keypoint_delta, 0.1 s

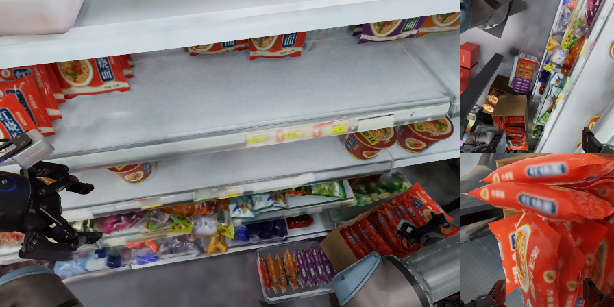R 703 1005 328, 39 66 64, -69 67 -28, 87. L -245 409 155, 45 87 20, -40 0 92, 87. Camera 511, -3 84 55, 100 4 0

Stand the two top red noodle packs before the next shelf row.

R503502502498503498504497501 L500500500498500504502500496
